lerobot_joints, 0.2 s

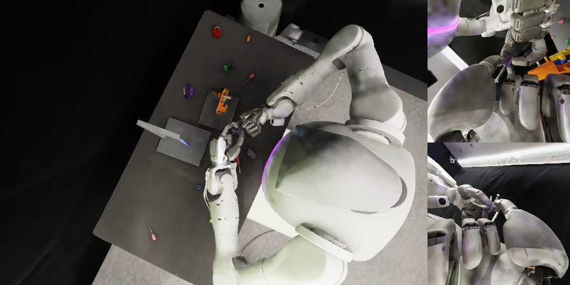R joints 50 -60 -11 108 9 22 31, 316 -63 208, 15 71 69, -32 -62 71, 26, tips -52 -70 199, -49 -103 198, -29 -70 100, -9 -76 95, 8 -85 85. L joints 41 -48 17 107 -66 -9 20, 319 -57 220, -34 -93 -11, 94 -34 -4, 10, tips -41 88 189, -41 105 190, -23 78 97, -4 79 90, 17 85 83. Camera 347 107 1089, 4 -9 -100, -90 -44 0
{"right_j1.pos": 50.2, "right_j2.pos": -60.4, "right_j3.pos": -10.9, "right_j4.pos": 108.4, "right_j5.pos": 8.5, "right_j6.pos": 22.2, "right_j7.pos": 31.5, "right_grip.pos": 28, "right_thumb_x.pos": -51.8, "right_thumb_y.pos": -69.5, "right_thumb_z.pos": 198.9, "right_index_x.pos": -49.1, "right_index_y.pos": -102.5, "right_index_z.pos": 198.4, "right_middle_x.pos": -29.2, "right_middle_y.pos": -70.3, "right_middle_z.pos": 100.1, "right_ring_x.pos": -9.1, "right_ring_y.pos": -75.6, "right_ring_z.pos": 95.2, "right_little_x.pos": 8.5, "right_little_y.pos": -85.0, "right_little_z.pos": 84.8, "left_j1.pos": 40.8, "left_j2.pos": -48.0, "left_j3.pos": 17.1, "left_j4.pos": 107.1, "left_j5.pos": -65.6, "left_j6.pos": -8.8, "left_j7.pos": 19.6, "left_grip.pos": 10, "left_thumb_x.pos": -41.4, "left_thumb_y.pos": 87.7, "left_thumb_z.pos": 189.4, "left_index_x.pos": -40.7, "left_index_y.pos": 104.7, "left_index_z.pos": 190.0, "left_middle_x.pos": -23.5, "left_middle_y.pos": 77.7, "left_middle_z.pos": 97.1, "left_ring_x.pos": -3.7, "left_ring_y.pos": 78.7, "left_ring_z.pos": 90.5, "left_little_x.pos": 16.5, "left_little_y.pos": 85.2, "left_little_z.pos": 83.2}

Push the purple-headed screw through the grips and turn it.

{"right_j1.pos": 50.2, "right_j2.pos": -60.4, "right_j3.pos": -10.9, "right_j4.pos": 108.4, "right_j5.pos": 8.5, "right_j6.pos": 22.2, "right_j7.pos": 31.5, "right_grip.pos": 27, "right_thumb_x.pos": -51.8, "right_thumb_y.pos": -69.6, "right_thumb_z.pos": 198.9, "right_index_x.pos": -49.1, "right_index_y.pos": -102.5, "right_index_z.pos": 198.4, "right_middle_x.pos": -29.2, "right_middle_y.pos": -70.3, "right_middle_z.pos": 100.1, "right_ring_x.pos": -9.1, "right_ring_y.pos": -75.6, "right_ring_z.pos": 95.2, "right_little_x.pos": 8.4, "right_little_y.pos": -85.1, "right_little_z.pos": 84.8, "left_j1.pos": 40.8, "left_j2.pos": -48.0, "left_j3.pos": 17.1, "left_j4.pos": 107.1, "left_j5.pos": -65.6, "left_j6.pos": -8.8, "left_j7.pos": 19.6, "left_grip.pos": 0, "left_thumb_x.pos": -41.5, "left_thumb_y.pos": 87.4, "left_thumb_z.pos": 189.6, "left_index_x.pos": -40.7, "left_index_y.pos": 104.8, "left_index_z.pos": 190.1, "left_middle_x.pos": -23.5, "left_middle_y.pos": 77.7, "left_middle_z.pos": 97.1, "left_ring_x.pos": -3.7, "left_ring_y.pos": 78.7, "left_ring_z.pos": 90.5, "left_little_x.pos": 16.5, "left_little_y.pos": 85.3, "left_little_z.pos": 83.2}
